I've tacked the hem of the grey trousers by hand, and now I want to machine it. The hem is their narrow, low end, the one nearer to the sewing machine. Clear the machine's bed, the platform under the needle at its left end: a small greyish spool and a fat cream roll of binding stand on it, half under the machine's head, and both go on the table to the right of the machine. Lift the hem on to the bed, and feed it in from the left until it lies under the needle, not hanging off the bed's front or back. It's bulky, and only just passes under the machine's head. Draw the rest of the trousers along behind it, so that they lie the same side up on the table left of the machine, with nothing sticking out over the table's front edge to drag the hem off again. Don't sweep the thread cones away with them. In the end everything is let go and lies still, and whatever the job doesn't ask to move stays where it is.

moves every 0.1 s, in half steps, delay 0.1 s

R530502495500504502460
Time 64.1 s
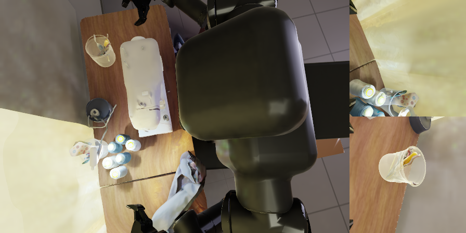C582 R444700398430557456446499584108e546659362 L454669184420558518522501598107e567665200

R560504490498508504460
R603510486496514506460
R627510483496518508475
R635514476496520506489e623488429
R629510469496518506495e621472433
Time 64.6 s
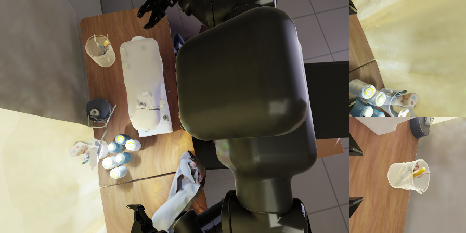C582 R464701394423551462456499590059e563660350 L454669184420558518522501598107e567665200

R616510449498512504500
R601510434498512504500
R574504411496510504500e629406483
R569512389496504498500e620392499
R554510364
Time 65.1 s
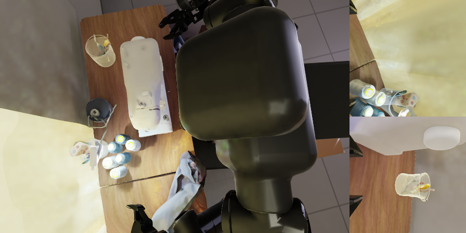C582 R487702378415545472468498595056e591647338 L454669184420558518522501598107e567665200

R542506356496498500500
R532502353e554422496
R534504353496500500500e542430498
R532500351
R530500353496498502500
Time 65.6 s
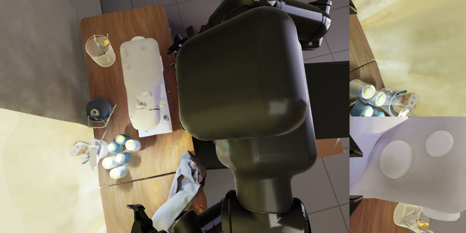C582 R496703344414544473469498595056e607628335 L454669184420558518522501598107e567665200

R528496357496502504500e516466493
R528498357494502502500e512472498
R522496357494498502500
R512496362
R486496401496502502500e492518502
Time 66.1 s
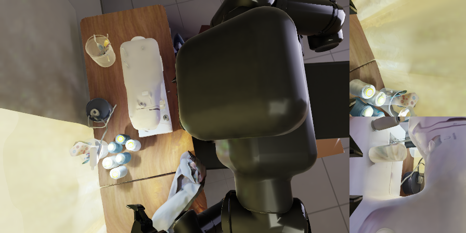C582 R502702309413541473470498595056e610621331 L454669184420558518522501598107e567665200

R465498432e483534515
R471494465
R489494488
R500500498
hold
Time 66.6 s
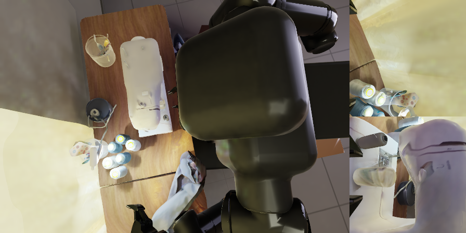C582 R498702297412540473471500596056e608626332 L454669184420558518522501598107e567665200

hold
R480508495
R460516490
R450512488e469550529
R453508486498500504500e466548543
R457504482
R461506484
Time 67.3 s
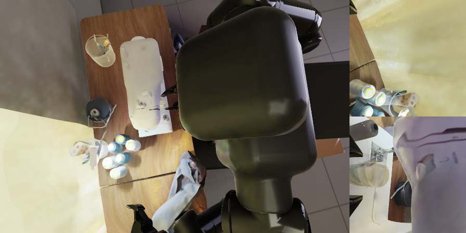C582 R488705295412540473471500596056e603634336 L454669184420558518522501598107e567665200

R478502491e481520519
R492498496e489508524
R500500496
hold
hold
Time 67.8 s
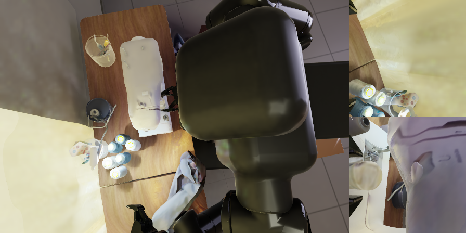C582 R484706294412539473470500596056e600638338 L454669184420558518522501598107e567665200

hold
R500498500500500500468
R500500500500500500468
R500500500500500500478
R500500500500500500493
R500500500500500500494
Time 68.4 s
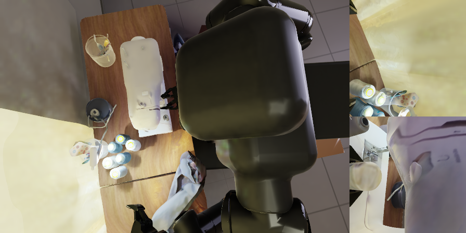C582 R484705294412539473471500596030e600638338 L454669184420558518522501598107e567665200

R500500500500500498494
R500500500500500498494
R500500500500500500504
hold
hold
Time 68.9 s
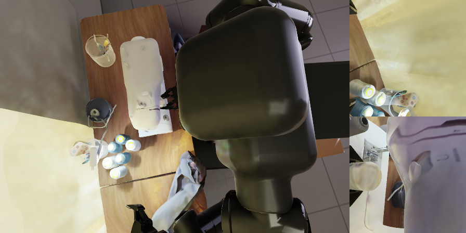C582 R484705294412539473471500596030e600637339 L454669184420558518522501598107e567665200

hold
R524490509
R547478518
R581482537e521436569
R604488552e517424583
R587504570
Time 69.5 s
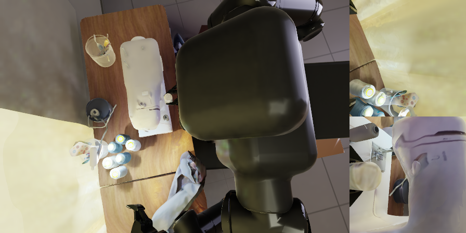C582 R495701299411538474471500596030e603629346 L454669184420558518522501598107e567665200

R554514592502502496500
R511518615504506500500
R489524626
R475524633502504500500
R473522633504506502500
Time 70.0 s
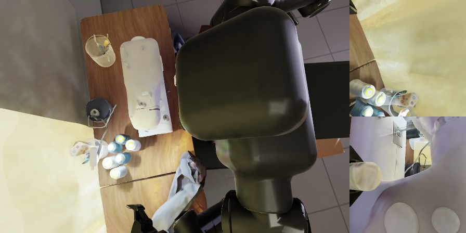C582 R503705325412540476474501597030e602621360 L454669184420558518522501598107e567665200

R473522633504506502500
R473524633502506500500
R471522633502506502500e475522519
R471520631504506502500e475528513
R461520628504508502500
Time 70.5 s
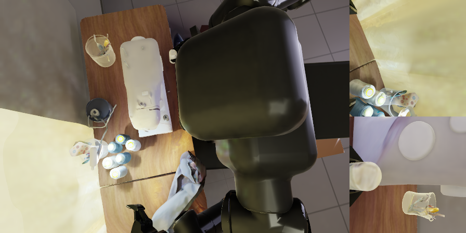C582 R497711358410540480479501598030e594624368 L454669184420558518522501598107e567665200

R451522622502506502500
R430522607
R414524595
R399524580
R393526572e420564505
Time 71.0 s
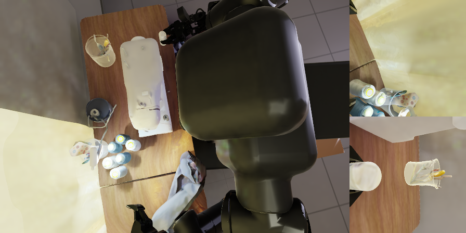C582 R482719385410540483482501598030e582634373 L454669184420558518522501598107e567665200

R418524547e434554493
R445520534
R475528515
R488530506
R494518500
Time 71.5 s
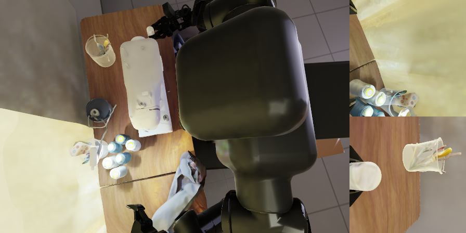C582 R468726395410539483482500598030e568645373 L454669184420558518522501598107e567665200

R496504500
hold
hold
hold
R500500500500500500526
R500500500500500500526
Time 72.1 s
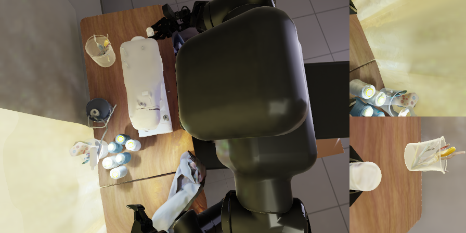C582 R467727395409539483482500598033e566647372 L454669184420558518522501598107e567665200

R500500500500500500519
R500500500500500500505
hold
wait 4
R528492505
R558484510502500498500
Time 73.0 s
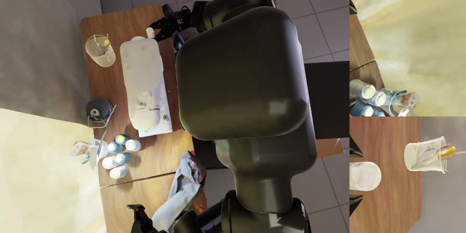C582 R468727395409539483482500598055e568646372 L454669184420558518522501598107e567665200

R592474510502500494500
R608466502500500494500
R588468458500496494500
R561474416502492496500
R541474382500488500500e561464472
